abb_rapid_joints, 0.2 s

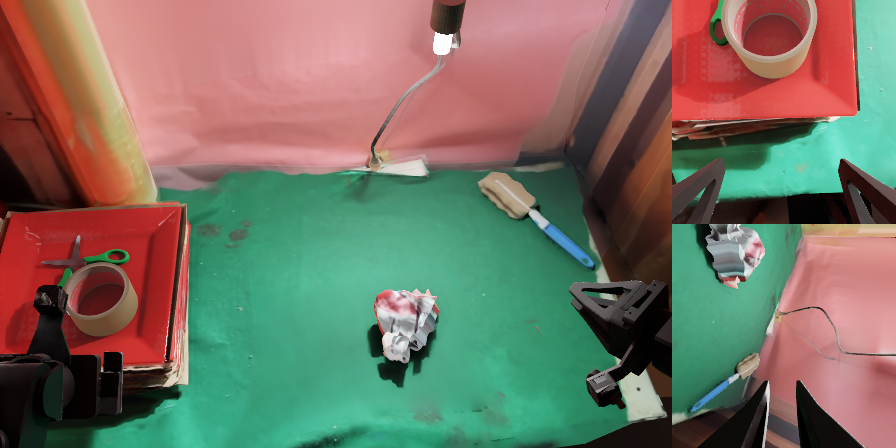R joints -70 84 78 -114 13 16 -7, 436 -316 204, 75 53 -39, 26 31 92, 20. L joints 74 -62 -77 124 79 55 -69, 420 284 155, 44 -4 -90, -9 -100 0, 89. Camera 92 17 925, 55 -6 -83, -11 -99 0
T_ROB_R: MoveAbsJ [-69.9,84.0,77.8,-113.7,13.2,16.2,-7.4], vmax, fine, tool0;
T_ROB_R: g_MoveTo 20.2;
T_ROB_L: MoveAbsJ [73.8,-62.5,-76.6,123.7,79.3,54.6,-69.0], vmax, fine, tool0;
T_ROB_L: g_MoveTo 89.2;

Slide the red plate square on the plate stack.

T_ROB_R: g_MoveTo 20.1;
T_ROB_L: MoveAbsJ [73.4,-66.2,-75.9,121.4,80.3,51.6,-68.6], vmax, fine, tool0;
T_ROB_L: g_MoveTo 90.1;
